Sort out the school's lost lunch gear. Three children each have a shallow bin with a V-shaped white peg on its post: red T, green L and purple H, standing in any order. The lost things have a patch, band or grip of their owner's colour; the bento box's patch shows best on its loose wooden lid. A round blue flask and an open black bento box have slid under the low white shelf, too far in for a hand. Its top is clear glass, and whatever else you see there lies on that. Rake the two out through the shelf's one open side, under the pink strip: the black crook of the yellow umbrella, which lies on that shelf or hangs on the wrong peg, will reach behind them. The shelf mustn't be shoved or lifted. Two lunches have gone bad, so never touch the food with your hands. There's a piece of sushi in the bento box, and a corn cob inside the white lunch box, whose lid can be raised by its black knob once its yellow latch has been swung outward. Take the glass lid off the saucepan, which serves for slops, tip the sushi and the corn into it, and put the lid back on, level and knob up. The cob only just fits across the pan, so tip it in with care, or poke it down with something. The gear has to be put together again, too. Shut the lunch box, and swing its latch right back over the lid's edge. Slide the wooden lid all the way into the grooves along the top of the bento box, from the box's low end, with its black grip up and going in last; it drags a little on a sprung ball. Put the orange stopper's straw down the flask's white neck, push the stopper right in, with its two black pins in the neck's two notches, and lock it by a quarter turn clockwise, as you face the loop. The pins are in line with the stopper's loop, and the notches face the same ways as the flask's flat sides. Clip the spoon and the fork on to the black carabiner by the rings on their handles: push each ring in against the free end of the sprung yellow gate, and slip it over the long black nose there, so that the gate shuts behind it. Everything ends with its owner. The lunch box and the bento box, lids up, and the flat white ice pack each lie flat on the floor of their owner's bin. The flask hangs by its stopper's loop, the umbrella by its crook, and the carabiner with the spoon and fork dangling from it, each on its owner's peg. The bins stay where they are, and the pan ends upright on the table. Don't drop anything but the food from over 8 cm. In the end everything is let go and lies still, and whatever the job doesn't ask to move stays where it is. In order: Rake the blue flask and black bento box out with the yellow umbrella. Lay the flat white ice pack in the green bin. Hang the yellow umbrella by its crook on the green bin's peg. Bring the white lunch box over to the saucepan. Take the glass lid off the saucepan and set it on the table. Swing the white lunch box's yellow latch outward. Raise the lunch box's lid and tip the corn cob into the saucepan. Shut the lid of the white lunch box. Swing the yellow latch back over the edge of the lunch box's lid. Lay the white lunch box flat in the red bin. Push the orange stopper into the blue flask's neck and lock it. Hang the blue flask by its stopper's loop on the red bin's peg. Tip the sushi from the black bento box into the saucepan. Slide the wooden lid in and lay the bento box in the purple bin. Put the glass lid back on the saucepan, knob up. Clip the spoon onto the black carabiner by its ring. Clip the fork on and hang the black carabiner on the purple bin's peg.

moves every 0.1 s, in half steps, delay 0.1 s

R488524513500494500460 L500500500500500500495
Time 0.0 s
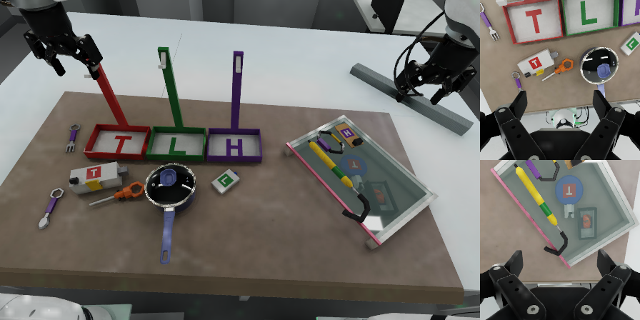C555 R617606370500600499600500494088e603567257 L407606382503600495599496484088e399570272

R478550526497488499460 L500500500500500500495
R467572537497484499460 L500500500500500500495
R461586543497480499466
R461588543497478499481
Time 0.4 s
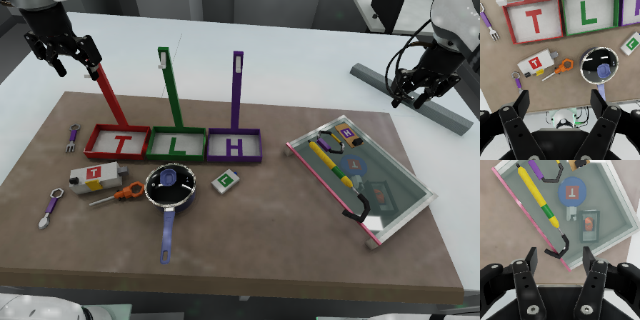C555 R614612373500600498600500498052e603568259 L407606382503600495599496484083e399570272

R462584541497478499491
R465580538497478499500 L520522496504504499500
R465576538499478498500 L542542492506508498500
R465576538499478498500 L560564489509512496500
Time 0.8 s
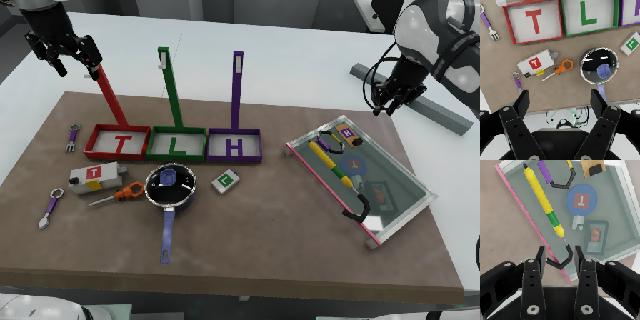C555 R608625380501600496600500508038e602569264 L407606382503600495599496484083e399570272

R474556527499482498500 L555556480507512497500
R476556527499482498500 L557558471509512494500
R475558529499482498500 L558558466510512494500
R473566535499480498500 L566564465512514493500
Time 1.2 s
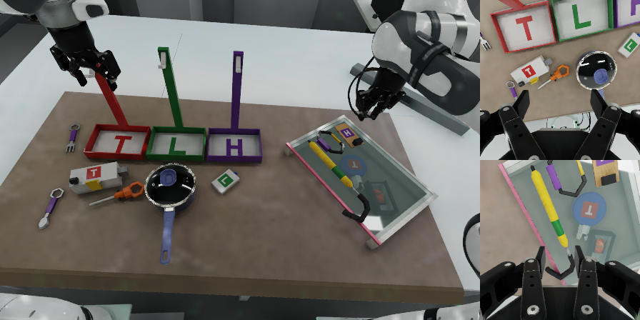C555 R603634385501600495599500516038e601570269 L416615383503600498598496478083e400569269

R479556528499482498500 L551552467510512494500
R478560530499482498500 L554556463510514494500
R477562533499482498500 L556558467512514493500
R471568535499480496500 L565564468513516490500
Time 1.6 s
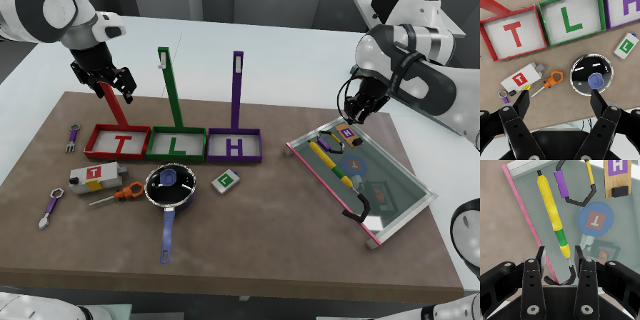C555 R599643389501600493597501523038e600572274 L424623382505600502596496473083e400569263

R477554529500482496500 L552552468510514492500
R476558531500482496500 L551554467510514494500
R477560535500480496500 L554556468510514494500
R477566539500478496500 L563562468512516493500
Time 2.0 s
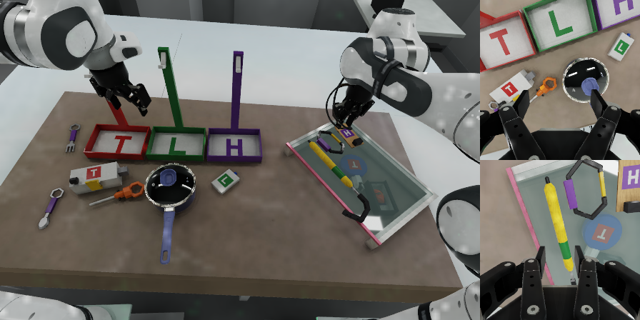C555 R595653393501600492595501530038e599574279 L432632380507600506594495467083e400568259

R483552533500482496500 L551550471510514494500
R483554537500482494500 L553552470510514494500
R481556540500480494500 L553554470512516491500
R476560546500478494500 L562560471513518490500
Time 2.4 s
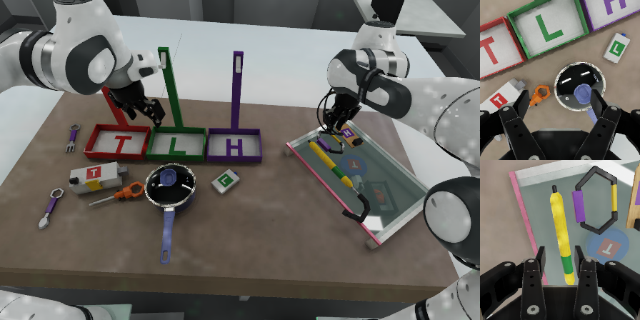C555 R591662397501600491593502537038e598577284 L441641378509599509592495462083e400568257

R482548542500482496500 L549548472510514492500
R484546541500484496500 L550550469510514494500
R487542542500484496500 L553550470512514493500
R486542540500484496500 L562556471514516492500
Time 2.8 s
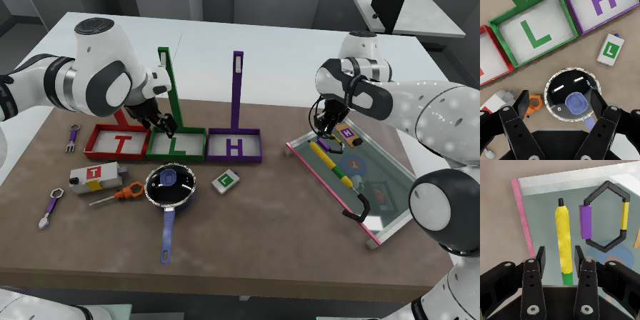C555 R587671401502599490590502543038e597581290 L449650377512598513589495456083e401568256

R488532535502486495500 L549546472510514494500
R492532529502488495500 L549548472510514494500
R499532524502490495500 L552550475510514494500
R501534519502490495500 L561558475512516491500
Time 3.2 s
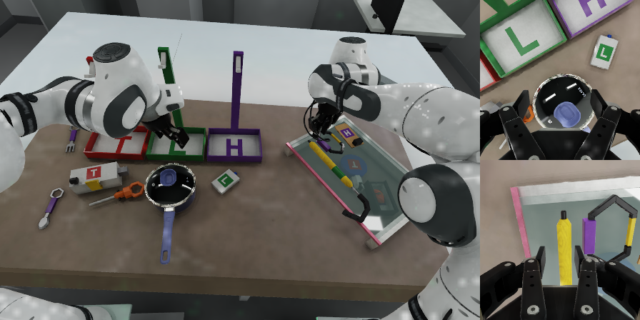C555 R584677404503599490588502547038e596584294 L457658375515597517587496450083e402568256

R502526516502492495500 L549550478508514493500
R503526514502492495500 L553556481508514493500
R504526509502494495500 L557560486509516494500
R505528507502494495500 L568568488510516494500
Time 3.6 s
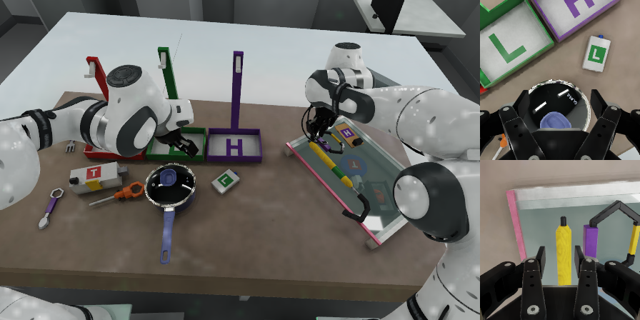C555 R584682405503599490588502548038e596586296 L464665372518596521583496445083e402568256

R507522506502494495500 L558558488509514494500
R506522504503494497500 L558560488508514493500
R507520501503494497500 L558562490508514493500
R506520500503494497500 L562564488510516494500
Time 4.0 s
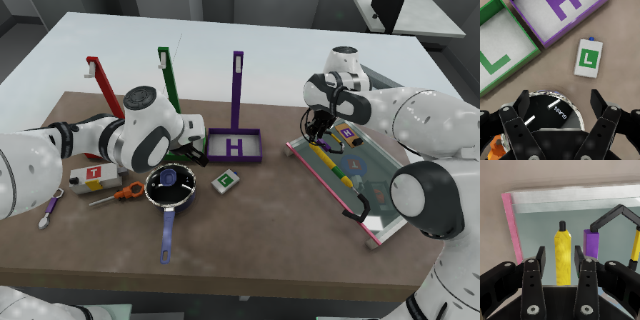C555 R584685406503599490588502548038e596587298 L473674370521595524580497440083e405569260

R507516497503494497500 L554556489509514494500
R508512499502494495500 L549550489507512495500
R508508499502496495500 L542542492507512495500
R509504501503496497500 L536536494507510497500
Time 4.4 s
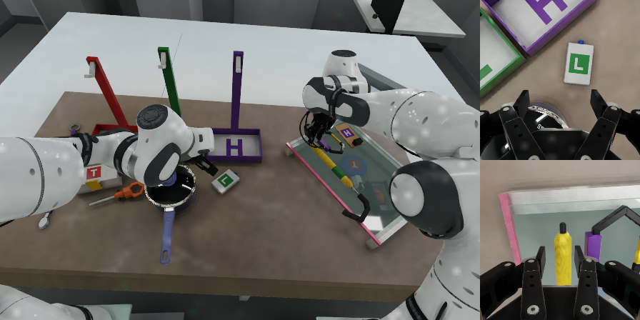C555 R584688405503599490587502548038e596587298 L481682369525593526577498436083e407569265

R507504501503496497500 L532532494506510498500
R507504501503496497500 L526528494506508498500
R506504500503496497500 L520522496506508498500
R506504500 L518520497506508500500
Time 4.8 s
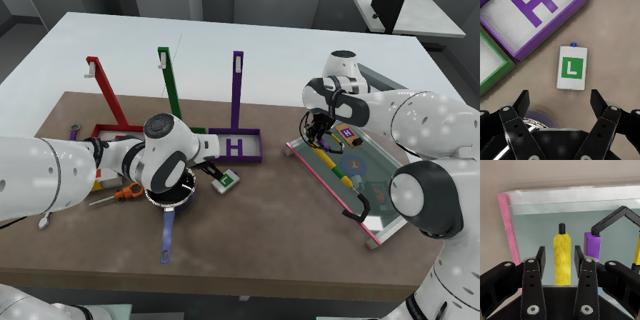C555 R584688406504599490587501549038e596587298 L485686368527593527575497434083e409570269

R504502499 L516518496504508500500
L516518496504508500500
R501498497 L516518496504508500500
R501496497 L512514497504506500500
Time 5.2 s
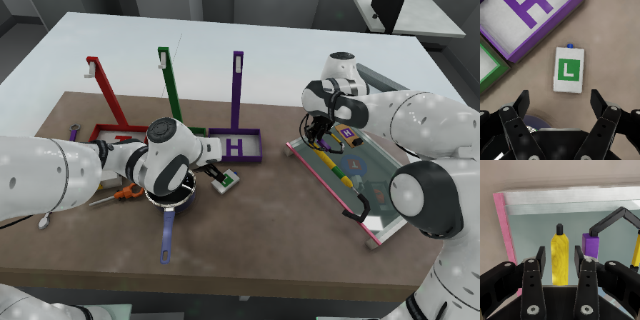C555 R585689406505599491587500550038e596587298 L487688368528592527574497432083e410571271

R501496497 L508512499504506500500
R501496497 L504508500504506500500
R501496497 L504506500504506500500
R500496496 L502504499504504500500
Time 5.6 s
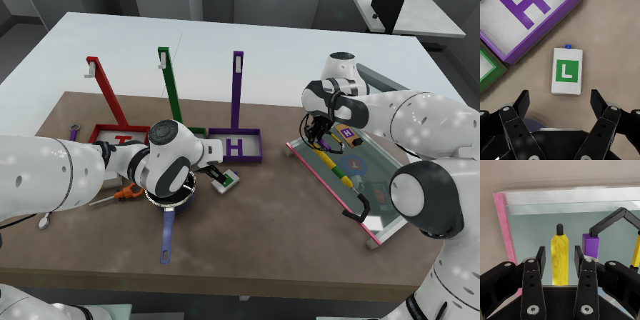C555 R585689406505599491587500550038e596587298 L488689367528592527573497432083e410571272

R500498496 L502504499504504500500
L502504499
L499504498
hold
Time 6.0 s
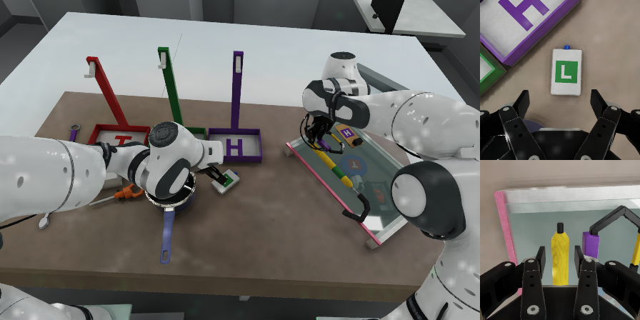C555 R585688405505599491587500550038e596586297 L489690367529592528572498431083e410571272

hold
hold
hold
hold
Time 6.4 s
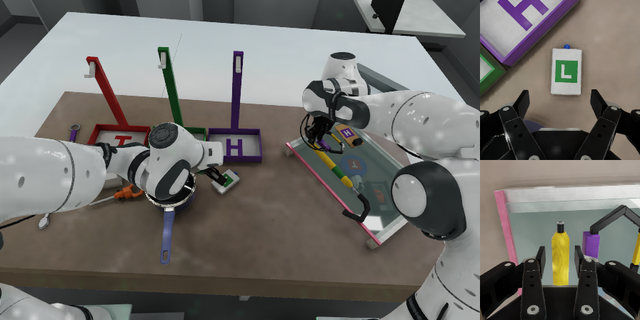C555 R585689405505599491587500550038e596586297 L489690367529592528572499430083e411571272

hold
hold
L519520499502504499500
L533536497504506499500
L539544495504506499500
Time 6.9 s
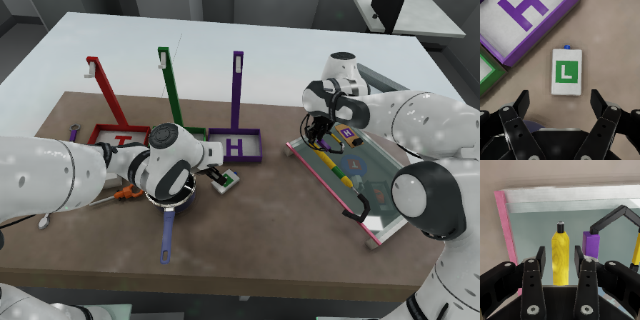C555 R585689405505599491587500550038e596586297 L489690367529591529571500429083e411571273

L537550500
L530548505
L522540513
L519528516499494496500
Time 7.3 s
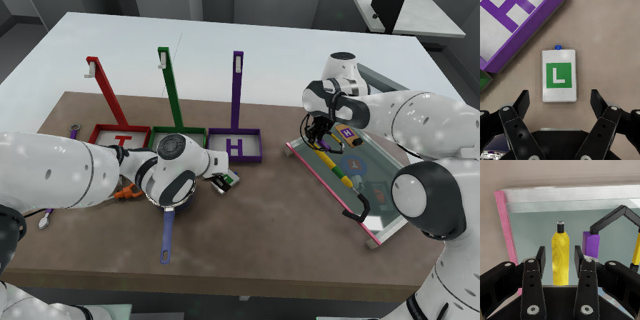C555 R585689405505599491587500550038e596586297 L493698366530591529568502426083e413573278

L520520518499494496500
L521516520499494496500
L520514518497494497500
L521514520497494497500
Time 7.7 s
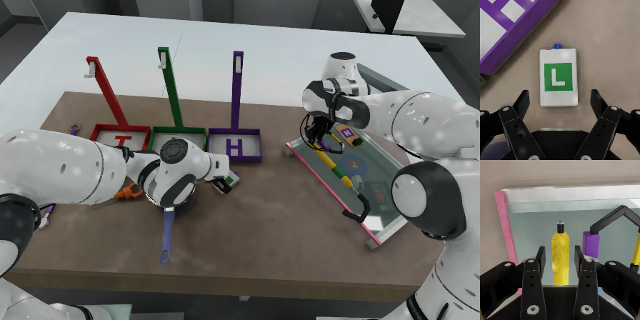C555 R585689405505599491587500550038e596586297 L494702367530591530567502426083e415575282

L518510519497494497500
L517510517499494496500
L517508517499494496500
L517506515499494496500
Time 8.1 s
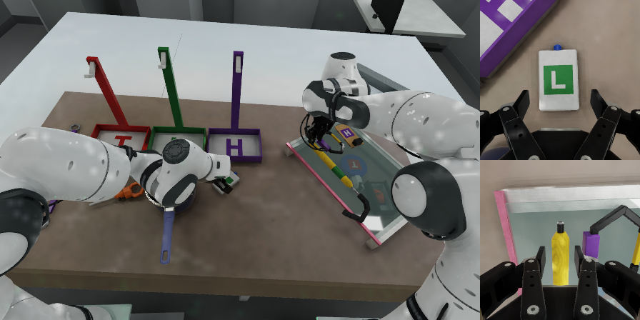C555 R585689405505599491587500550038e596586297 L495704368530591529567501426083e416576284

L516502513497494499500
L514500514497494499500
L513496512497492497500
L511496511497492497500
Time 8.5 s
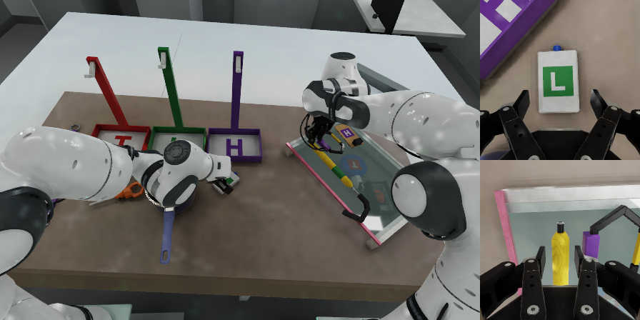C555 R585689405505599491587500550038e596586297 L495705368530591529567502426083e417577285

L511498511497492497500
L510498509497494499500
L507500506
L503502503
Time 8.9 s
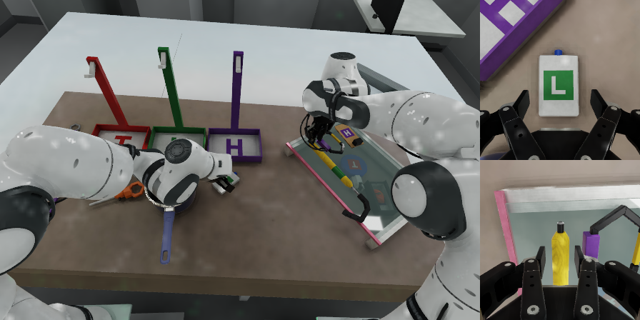C555 R585689405505599491587500550038e596586297 L496704369531590530569500428083e417577285

hold
hold
hold
hold
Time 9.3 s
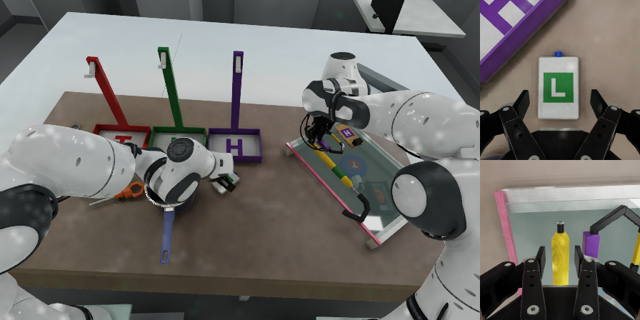C555 R585689405505599491587500550038e596586297 L497704370530591529570500428083e417577286

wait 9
R500508500 L503508501
R500516500 L506520504
R499524498 L509530507
R499530496 L513538510
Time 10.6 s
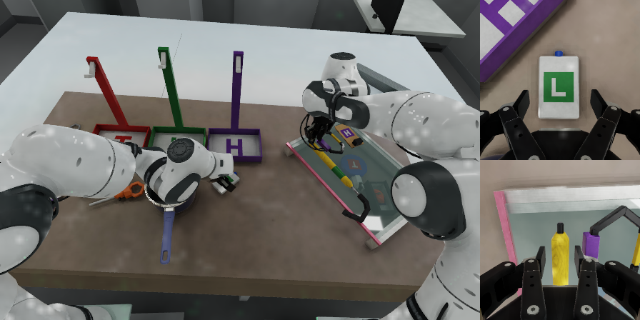C555 R585689405505599491587500550038e596587298 L497705370530591529569501428083e418577286

R500532494 L516540513
R499532492 L519538516
R499528492 L517532517
R499526492 L517526515
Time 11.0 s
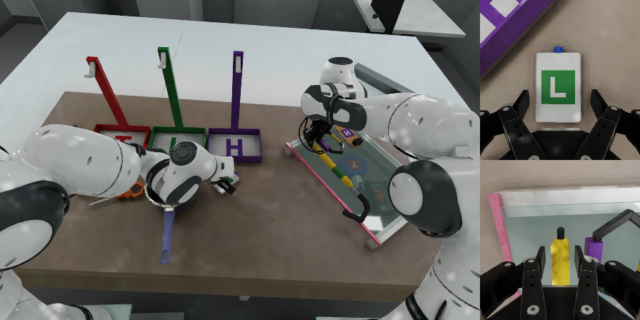C555 R585693405505599491586500550038e596588299 L497710370529591529569501428083e420579289

R500518494 L513518512
R500516494 L513514510
R500514494 L511514511
R500514494 L511514511
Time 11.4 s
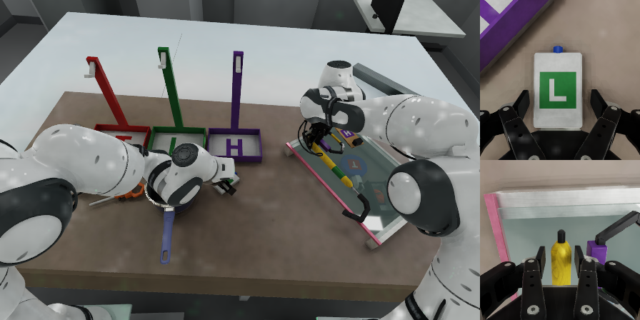C555 R585696405505599491586500550038e596588299 L497712370529591528569501428083e421580290

R500516494 L511516511
R500514494 L513514510
R500514494 L513512510
R500512494 L513510510
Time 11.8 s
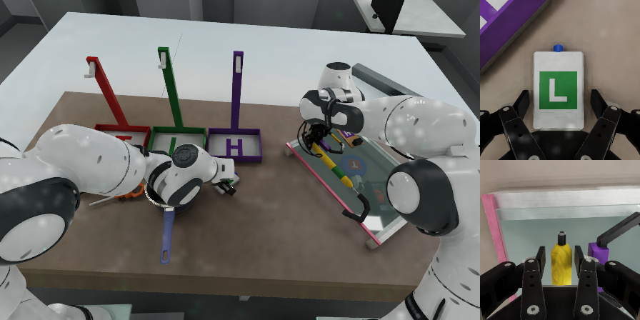C555 R584697405505599491586500550038e596588300 L497713370529591528569501428083e421581291

R500510496 L512508508
R502506495 L510506509
R500506496 L509506507
R500506496 L507506506
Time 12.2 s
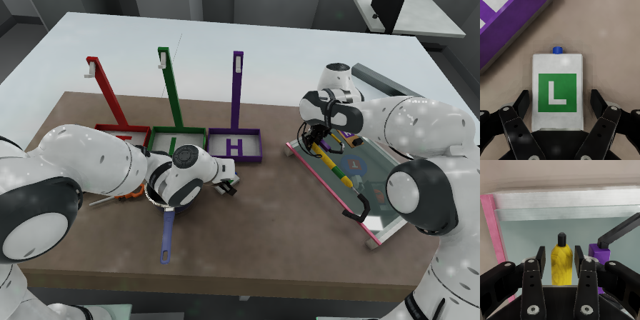C555 R584698405505599491586500550038e596589300 L498713371530591529569500428083e422581292

R502506495 L504504505
R502506495
R500506496
R500506496 L497502497
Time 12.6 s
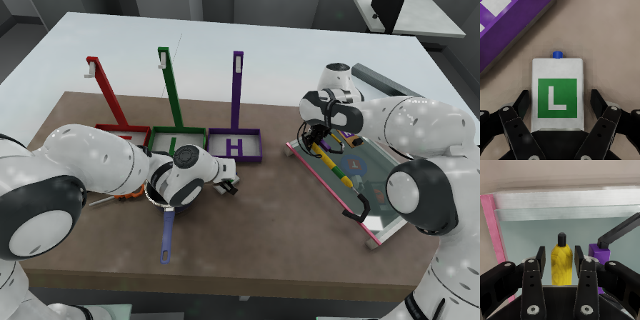C555 R584698405505599491586500550038e596589300 L499714372530591530569500428083e422582293

R502506495 L497502497
R501506493 L497502497
R501506493 L497502497
R501506493 L497502497
R501506493 L497502497
R501506493 L497502497
R501506493 L497502497
R501506493 L497502497
R501506493 L497502497
R501506493 L497502497
R501506493 L497502497
R501506493 L497502497
R501506493 L497502497
R501506493 L497502497
R501506493 L497504497
R501506493 L497508497
R501506493 L497510497
R501506493 L497512497
R501506493 L497510497
R501506493 L497510497
R501506493 L497510497
R501506493 L497510497
R501506493 L497510497
R501506493 L497510497
R501506493 L497510497
R501506493 L497510497
R502500495 L497504497
R505494496 L497496497
R505492496 L497490497
R505488496 L497484497
R505488496 L497484497
R505488496 L497482497
R505488496 L497480497
R505488496 L497480497
R505488496 L497480497
R505488496 L497480497
R503490497 L497480497
R502494495 L497480499
R501498493 L500480500
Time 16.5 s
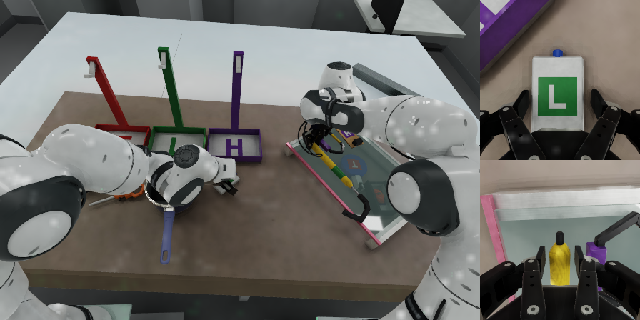C555 R585696406505600492587500550038e596588299 L499714371530591529569500428083e422582292

R500500496 L500482500
R500502496 L500490500
L499496498
hold
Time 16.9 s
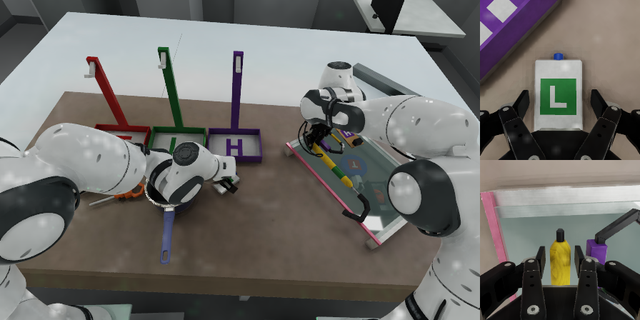C555 R585696405505599491587500550038e596588299 L499711372530591529569500428083e421581291

hold
hold
hold
R498500501500500500462 L503500501499500498460
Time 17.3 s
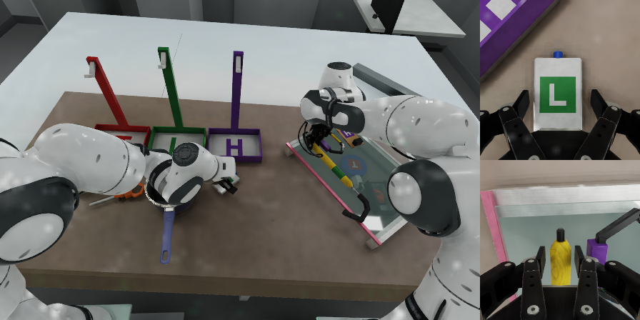C555 R585696405505599491587500550038e596588299 L498711371530591529569500428083e421581291

R498500501500500500462 L503500501501502497460
R500500500500500500462 L501500502502502499460
R498500501500500500476 L501500502502502499460
R498500501500500500476 L501502502500500500460
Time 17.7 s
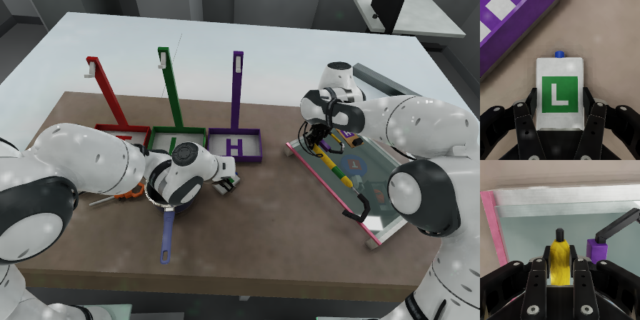C555 R585696405505599491587500550025e596588299 L499711371530591529569500428062e421581291

R498500501500500500476 L501502502500500500460
L501502502500500500460
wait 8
R500472500 L501462502
R500444500 L501422502
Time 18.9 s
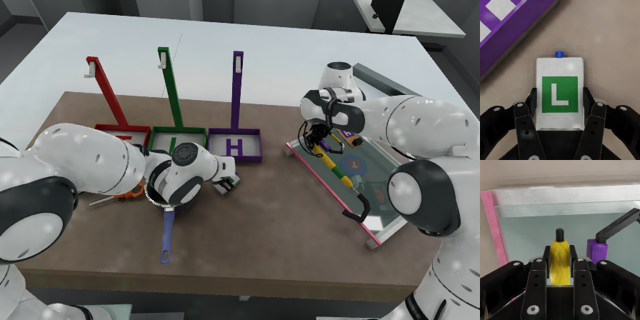C555 R585696405505599491587500550025e596588299 L499711371530591529569500428062e420580290

R497424499500498500490 L495382504500498500490
R496410500 L486352503501496502490
R484426493500490500490 L469354508501490502490
R475446486500484500490 L456368509501486502490
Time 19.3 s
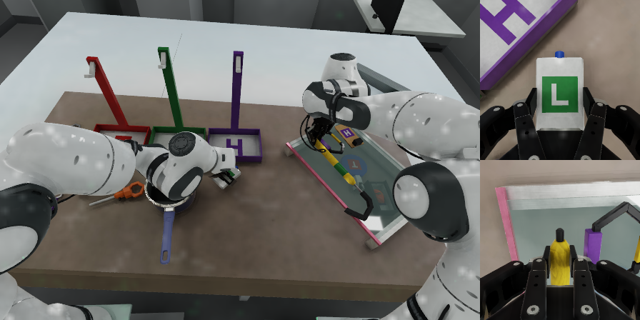C555 R585687404505599491586500550025e596585296 L498699372531590530570499429062e417577285

R475470486498482501490 L457404506499486503490
R464490474498474501490 L449420507499484503490
R457502463498466501490 L443428508499482503490
R455506458500464500490 L443434508498480501490
